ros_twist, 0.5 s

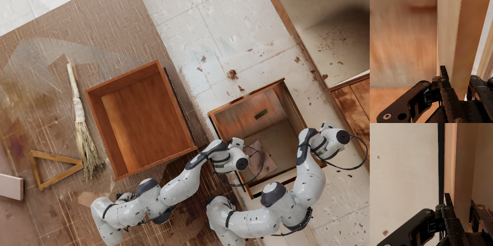R 458 -855 48, 0 1 -100, -42 91 1, 20. L 421 -335 44, 30 17 -94, -44 90 2, 20. Camera 440 -208 1500, 7 9 -99, 1 -100 -9

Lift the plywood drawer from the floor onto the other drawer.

right_twist: {linear: {x: 0.000, y: 0.000, z: 0.063}, angular: {x: 0.00, y: 0.00, z: 0.00}}
right_gripper: {position: 0.000}
left_twist: {linear: {x: 0.000, y: 0.001, z: 0.063}, angular: {x: 0.00, y: 0.00, z: 0.00}}
left_gripper: {position: 0.000}
